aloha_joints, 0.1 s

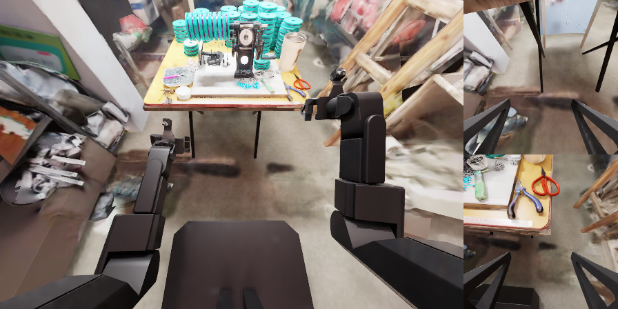R joints -19 14 -4 -100 -16 6 78, 618 -280 27, 67 5 -74, 8 -100 1, 99. L joints 6 -8 0 85 0 0 -36, 604 272 -122, 82 9 -56, 2 -99 -13, 99. Torso joints 180. Base. Camera 218 26 401, 50 0 -86, 0 -100 0
[0.097, -0.143, 0.001, 1.487, 0.008, 0.006, -0.621, 0.99, -0.339, 0.236, -0.070, -1.746, -0.277, 0.096, 1.357, 0.99, 0.180, 0.000, 0.000, 0.000]

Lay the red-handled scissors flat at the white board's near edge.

[0.097, -0.143, 0.001, 1.487, 0.008, 0.006, -0.621, 0.99, -0.470, 0.242, -0.066, -1.706, -0.284, 0.081, 1.458, 0.99, 0.180, 0.000, 0.000, 0.000]
